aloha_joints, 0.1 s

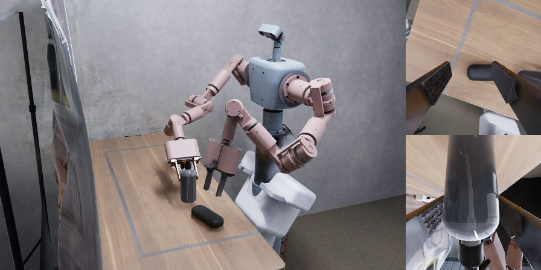R joints -39 110 67 -31 61 58 105, 521 205 134, 9 84 -54, -99 10 0, 69. L joints 17 53 126 94 -54 -123 129, 493 423 175, 32 12 -94, 34 -94 0, 62. Camera 995 1671 889, -33 -88 -34, -94 35 0
[0.297, 0.922, 2.196, 1.642, -0.939, -2.143, 2.245, 0.75, -0.682, 1.921, 1.166, -0.534, 1.072, 1.005, 1.829, 0.84]

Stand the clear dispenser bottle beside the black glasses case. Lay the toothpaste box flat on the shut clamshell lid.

[0.297, 0.922, 2.196, 1.642, -0.939, -2.143, 2.245, 0.76, -0.695, 1.924, 1.182, -0.500, 1.084, 0.984, 1.775, 0.69]
